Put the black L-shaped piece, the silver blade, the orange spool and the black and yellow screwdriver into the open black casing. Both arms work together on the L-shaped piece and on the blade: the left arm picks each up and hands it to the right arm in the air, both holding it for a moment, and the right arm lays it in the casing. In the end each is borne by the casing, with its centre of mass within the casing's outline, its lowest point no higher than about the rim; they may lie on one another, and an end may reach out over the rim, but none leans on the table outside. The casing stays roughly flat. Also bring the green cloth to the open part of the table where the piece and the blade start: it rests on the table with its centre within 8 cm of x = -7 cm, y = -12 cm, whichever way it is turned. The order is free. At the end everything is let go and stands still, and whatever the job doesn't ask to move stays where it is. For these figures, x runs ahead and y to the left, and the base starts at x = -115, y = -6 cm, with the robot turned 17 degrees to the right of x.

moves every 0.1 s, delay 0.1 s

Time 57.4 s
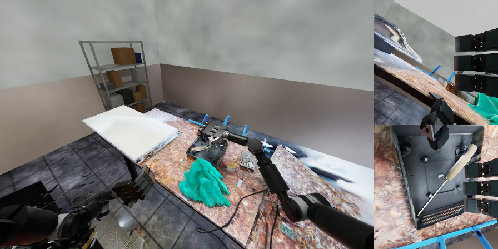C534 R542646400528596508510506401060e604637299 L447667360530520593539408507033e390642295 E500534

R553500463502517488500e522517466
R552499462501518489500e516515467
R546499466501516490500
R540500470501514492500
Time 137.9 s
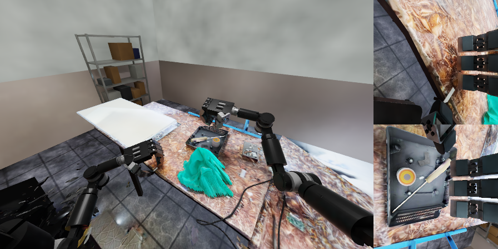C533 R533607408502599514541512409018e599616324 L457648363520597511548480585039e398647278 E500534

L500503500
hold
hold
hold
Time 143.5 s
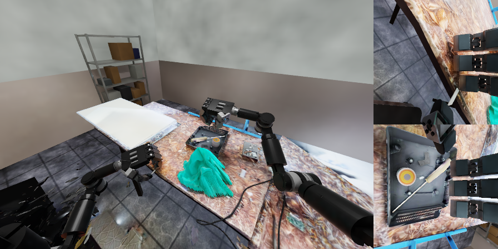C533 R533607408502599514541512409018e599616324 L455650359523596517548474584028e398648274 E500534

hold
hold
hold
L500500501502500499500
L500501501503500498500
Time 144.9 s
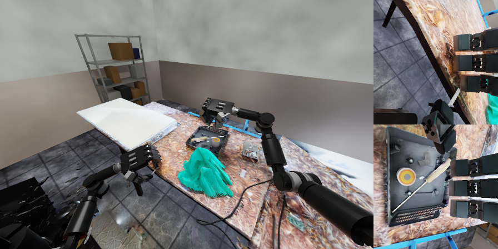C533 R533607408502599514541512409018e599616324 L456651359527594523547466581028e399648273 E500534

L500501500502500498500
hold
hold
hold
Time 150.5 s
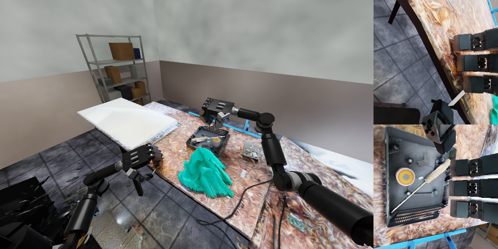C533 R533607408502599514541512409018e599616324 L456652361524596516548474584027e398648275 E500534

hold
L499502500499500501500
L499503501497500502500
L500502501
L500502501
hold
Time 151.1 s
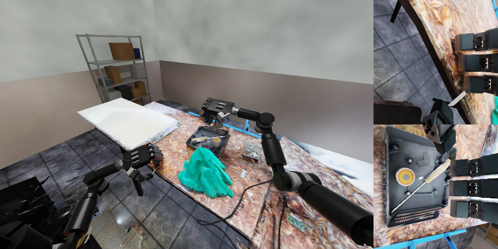C533 R533607408502599514541512409018e599616324 L456652361522596514549477584027e398648275 E500534

hold
L499500500
L499498501
L500498501
L500497500
L500497500
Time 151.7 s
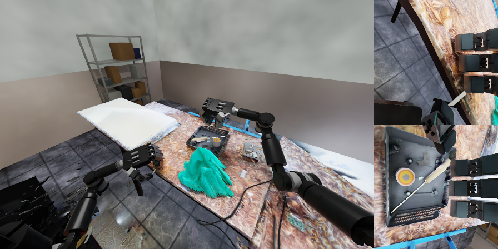C533 R533607408502599514541512409018e599616324 L456652361522597514549477584027e398648275 E500534

L501498501
L501498502
L501499502
L501498502
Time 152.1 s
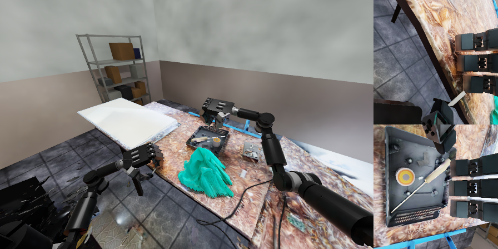C533 R533607408502599514541512409018e599616324 L456651361521597514549477584027e398648276 E500534

L501498502
hold
hold
hold
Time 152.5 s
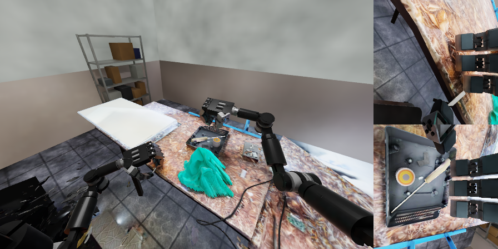C533 R533607408502599514541512409018e599616324 L456651362521597514549477584027e398648277 E500534

hold
L501499502
L502498503
L502498504
L502498504
L502497503
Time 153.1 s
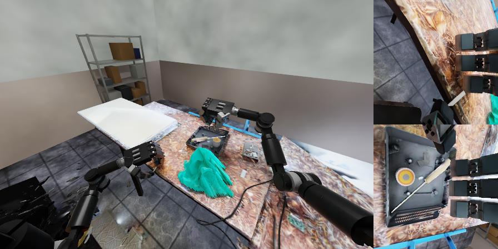C533 R533607408502599514541512409018e599616324 L457650363521597514549477584027e399647278 E500534

L502496503
L501497503
L501497503
L501498502
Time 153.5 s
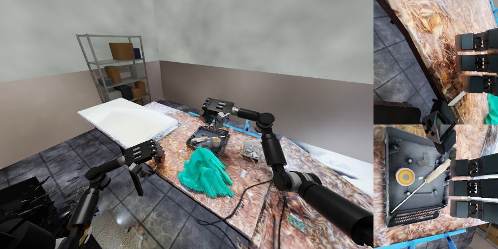C533 R533607408502599514541512409018e599616324 L458649364521597514549477584027e399647279 E500534

hold
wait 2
R500501500500500500516 L501496501
R500500500500500500516 L501492502
R499492500500500500505 L503490505
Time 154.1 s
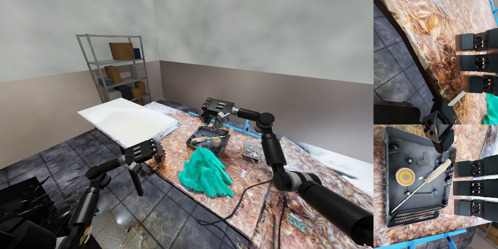C533 R533607408502599514541512409035e599615325 L458647365522597513549478585027e399646281 E500534

R498485499 L506490507
R496471498500500501500 L510491512
R494460497500501501500 L513491516
R492464498496505507500 L513490517
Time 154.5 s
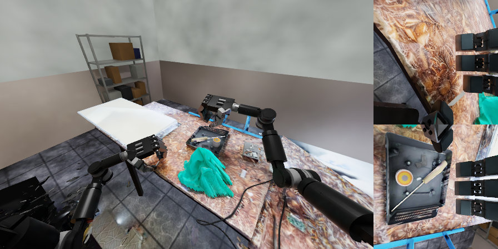C533 R532597407501599513540511409035e597613326 L462643370521597514549478584027e401645285 E500534

R490472499492509513500 L513489517500499500500
R490485499489512518500 L513485517500497500500
R490495499488514520500 L513481517501495500500
R490501499487515520500 L511476515501493500500
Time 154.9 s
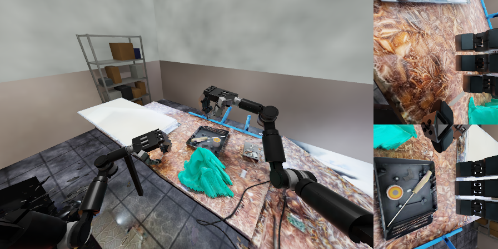C533 R528588406477597499523504403034e593616322 L467637377520597514545478586027e405642290 E500534

R490502499487515520500 L510472514500492500500
R491502500488514520500 L510471514500491500500
R490502500488514520500 L509472514501491500500
R490501499487515520500 L509472514501491500500
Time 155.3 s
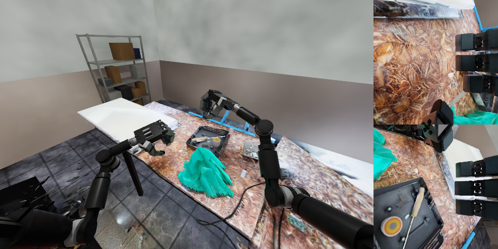C533 R523587406448584489503489401034e584625310 L471625382519597517534478591027e411640291 E500534

R490502498487515520500 L510472514500491500500
R490502499487514520500 L510471514500491500500
R489502499487514520500 L509471514501491500500
R488501498487514521500 L509471515501491500500
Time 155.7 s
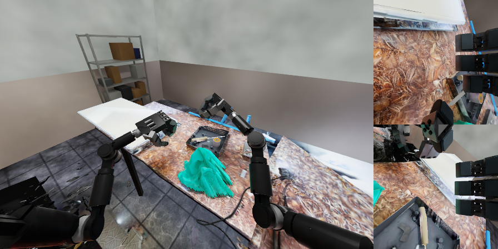C533 R520587406422562489488468406034e566626295 L475613388517597519522477595027e418637293 E500534

R488501497486514521500e451479459 L510471514500491500500e526486507
R487501497486514520500e460478463 L510471514500491500500e528484507
R488501498487515519500 L510471514500492500500
R481503497488513518500 L509471514501492500500
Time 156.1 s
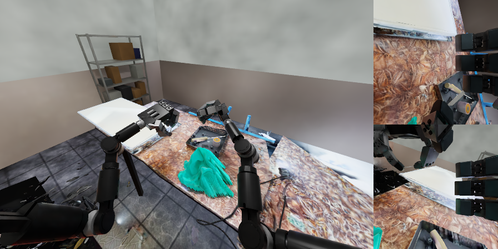C533 R515586405405532496485446417034e550620281 L479602394514597521510478597027e428631296 E500534

R476505498488514517500 L509471514501491500500
R469506498491512512500 L507478510500493500500
R467505498494511507500 L505484507500495501500
R465505497497507502500e501501506 L503493504
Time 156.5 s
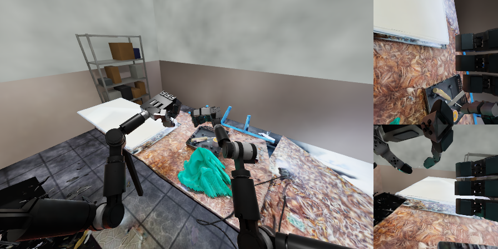C533 R504587403401514505487433427034e548620278 L482592398512597522500478597027e435626298 E500534

R466504496e501500508 L501498501e492503504
R476504498 Le487506505
R483503498
R491501499e504503506
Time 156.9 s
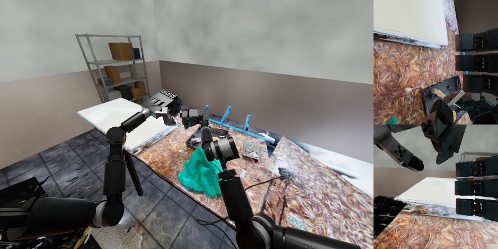C533 R493589402401515507484433428034e548619281 L483591398512597522500477597027e434626299 E500534

R497500500e506505506
hold
hold
hold
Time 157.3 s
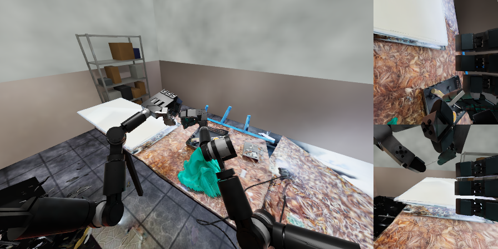C533 R492588402402516507484433427034e549620282 L483591398512597523500477597027e434626299 E500534

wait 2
R497501499
R493503498
R490503499e508505510
R489503499e510506514
R492503500
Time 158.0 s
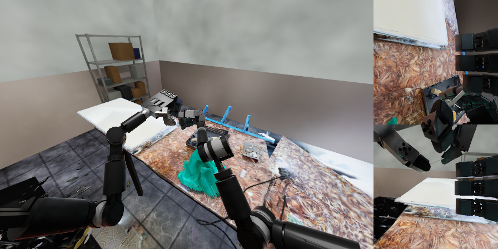C533 R488589401401515507484433427034e550620284 L483591398512597522500477597027e434626299 E500534

R492502499
R492501499e507503512
R492501499e510504515
R497501501
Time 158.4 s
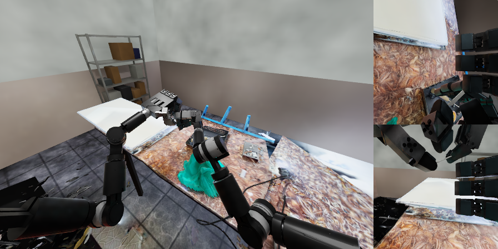C533 R484590400401515507484433427034e552621288 L483591398512597523500477597027e434626299 E500534

hold
hold
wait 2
R497501499500500500488
R494502499500500500488
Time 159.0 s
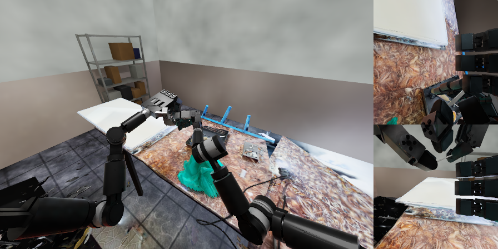C533 R484590401401515507484433427020e553621290 L483591398512597523500477597027e434626299 E500534

R493501499e506501510
R494501499e508501513
R497501500
hold
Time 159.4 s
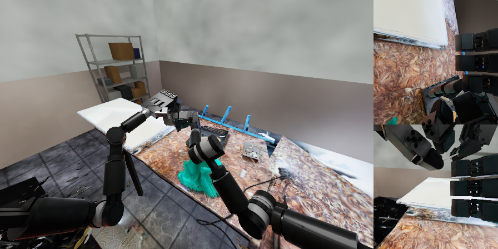C533 R481590400401516507484433427022e554621292 L483591398512597523500477597027e434626299 E500534

hold
hold
R500501500500500500494
R500501501500500500494
hold
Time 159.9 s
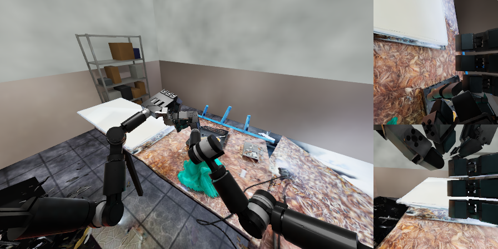C533 R481590400401516507484433427017e555621293 L483591398512597522500477597027e434626299 E500534

Re505502506
Re505502506
hold
hold
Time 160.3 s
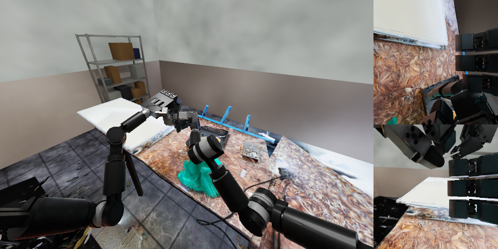C533 R481591400401516507484433427016e555621294 L483591398512597522500477597027e434626299 E500534

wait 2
R500501500500500500491
R500501500500500500491
R500500499500500500505
hold
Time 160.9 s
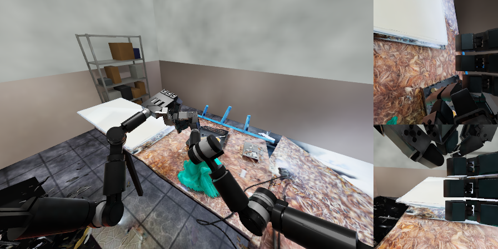C533 R481591400402516507484433427000e556621294 L483591398512597522500478597028e434626299 E500534

R500500500500500500505
R500501500500500500505
R500501500500500500505
R500500500500500500505
R500500500500500500505
R500500500500500500505
R500500500500500500505
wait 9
R500500500500500500512
R500500500500500500512
hold
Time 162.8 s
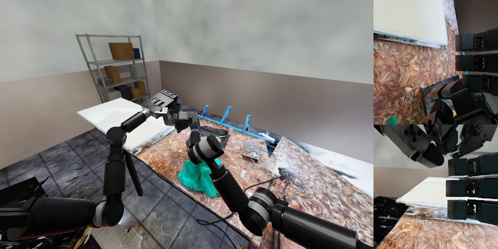C533 R481591400401516507484433427014e556621294 L483591398512597522500477597028e434626299 E500534

hold
hold
hold
hold
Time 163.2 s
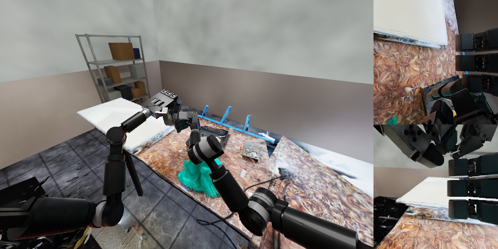C533 R481591400401516507484433427013e555620294 L483591398512597522500477597028e434626299 E500534

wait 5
R500501500497499500509
R500501499494499500509
R499500499492499499500
R499500499491499499500e500491513
R499499499491499500500e501490516
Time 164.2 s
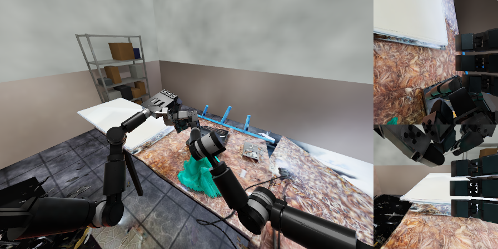C533 R481592400402518504484426435021e554618296 L483591398511597523500477597028e434626299 E500534

R500500499491499499500
R500500499490499499500
R500500499490499499500
R499499499492499499500e499487513
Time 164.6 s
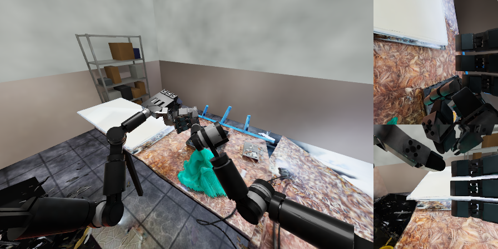C533 R481591400402520500483418445021e553613300 L483591398511597523500477597028e434626299 E500534

R499500499494500499500e502489514
R500499500497500500500
hold
hold
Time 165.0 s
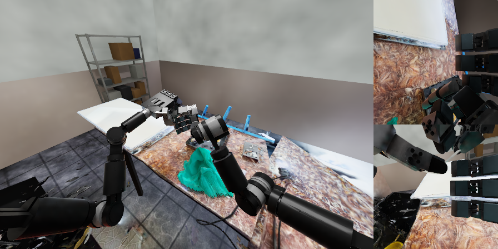C533 R481591399402521498483415450021e553610303 L483591398511597523500477597028e434626299 E500534

hold
hold
R501502501
R501504501
R501502501
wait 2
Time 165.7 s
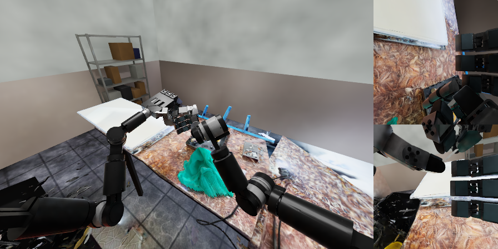C533 R481592400402521498483415450021e553610304 L483591398511597523500477597028e434626299 E500534

hold
R499501500
R499502499
hold
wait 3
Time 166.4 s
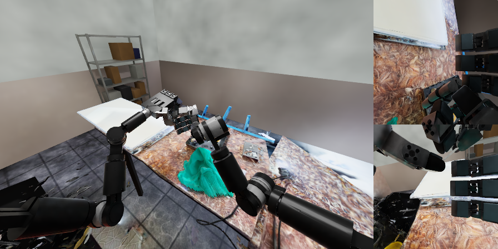C533 R481592400402521498483415450021e553610303 L483591398511597523500477597028e434626299 E500534

R500501500500500500485
R500501500500500500485
R500500500500500500505
hold
R500501500500500500505
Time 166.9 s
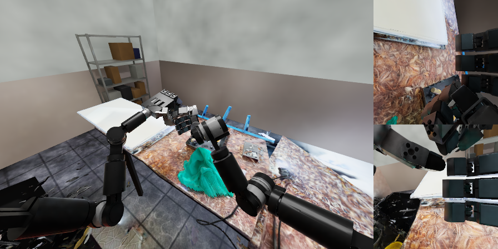C533 R481592400402521498483415450001e553611303 L483591398512597522500478597028e434626299 E500534

R500501500500500500505
R500500500500500500505
R500500500500500500505
R500500500500500500505
R500500500500500500505
R500500500500500500505
R500501500500500500505 L500500500500500500530
R500500500500500500505 L500500500500500500530
R500500500500500500505 L500500500500500500510
R500500500500500500505
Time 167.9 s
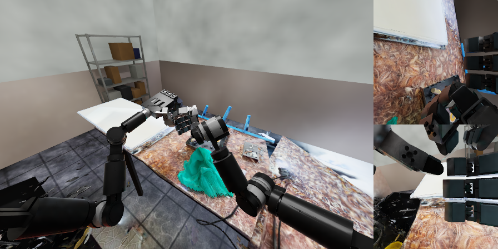C533 R481593400402521498483415450001e553611303 L483591398512597522500477597057e434626299 E500534

R500501500500500500505
R500500500500500500505
R500500500500500500505
R500500500500500500505
R500501500500500500505
R500501500500500500505
R500500500500500500505
R500500500500500500505 L493499498
R500500500500500500505 L487498497
R500500500500500500505 L480496496
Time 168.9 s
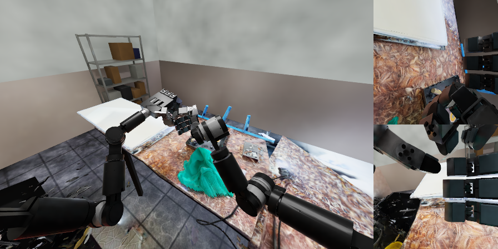C533 R481593400402521498483415450001e554611304 L480590398512597523500477597057e432626300 E500534

R500500500500500500505 L476495494
R504501501502497497505e510505508 L468493492
R507503502505495494505e517511510 L461491490
R514506504509491490505 L453490487
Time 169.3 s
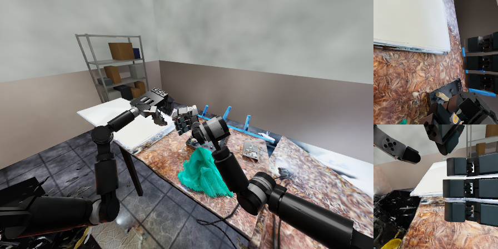C533 R483593400403525496481417447001e558613306 L468587394512597523500477597057e426628303 E500534

R518508504513486487505 L449489484
R522509506514485486505 L452490484
R522508506514485486505 L457491486
R522507505514485486505 L471494490e487498509
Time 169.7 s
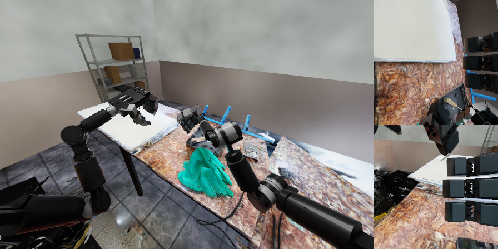C533 R490596402413547483479434427001e573621311 L448583387512597523500477597057e416629308 E500534

R522508505514485486505e542512511 L483496494e495497506
R522508506514485486505e543508511 L493498497
R522508505514485486505 L498499499
R522507505514485486505
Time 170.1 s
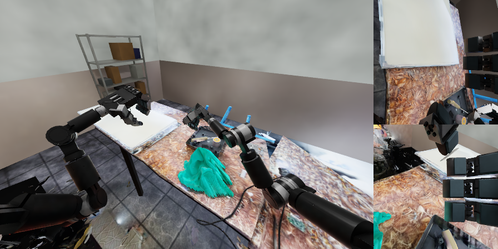C533 R499601403431569477485456412001e592624316 L444582386512597523500477597057e413628310 E500534

R522506506514485486505
R522506506514485486505
R523506506513485486505e546480516
R522506505513485486505e544475516
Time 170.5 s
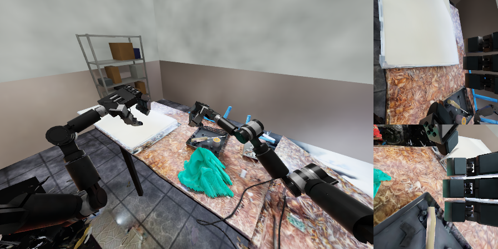C533 R507604405455587481499478402001e612618324 L444582386512597523500477597057e413628310 E500534

R521504504513485488505
R522504506513485487505
R522503506513485487505
R521503503514482487505
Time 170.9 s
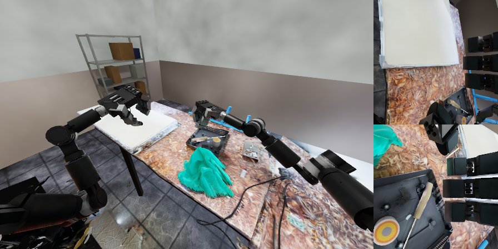C533 R516607408476597491514495401001e623610329 L444582386512597523500477597057e413628310 E500534

R524505504516480485505
R526503505519477483505e485500503
R526503505520476483505e479498505
R521509502517478486505
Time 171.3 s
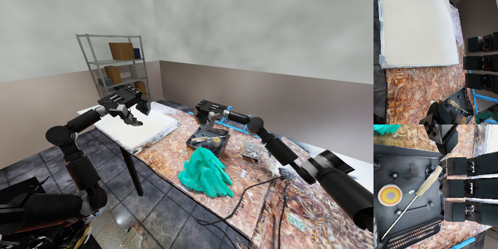C533 R525611410501599511540510409001e620609330 L444582386512597523500477597057e413628310 E500534

R515519499511484489505
R510528500507491492505
R505531499503495496505
R501534499501498499505
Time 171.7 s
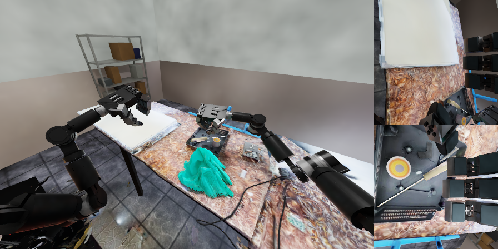C533 R530621411510597524555515418001e615610330 L444582386512597523500477597057e413628310 E500534

R500533499500500500505e488517490
R499526499499500500505e487513492
R499518499499500500505
R499509499500500500505
